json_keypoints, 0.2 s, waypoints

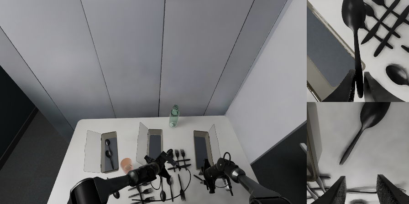R 179 -256 77, 5 23 -97, -100 8 -3, 36. L 248 -25 125, 44 -30 -85, -66 -75 -8, 7. Camera -62 36 976, 68 -4 -73, -5 -100 1
{"right": {"points": [173.2, -283.7, 194.1, 207.2, -258.7, 78.3, 151.1, -254.2, 76.4]}, "left": {"points": [195.8, 11.3, 226.6, 239.2, -34.8, 123.7, 257.3, -14.2, 125.8]}}

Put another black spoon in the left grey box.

{"right": {"points": [164.3, -308.4, 176.7, 205.7, -294.3, 61.4, 149.1, -285.0, 56.5]}, "left": {"points": [226.1, 64.2, 267.8, 280.3, 26.7, 167.0, 290.7, 43.8, 168.3]}}
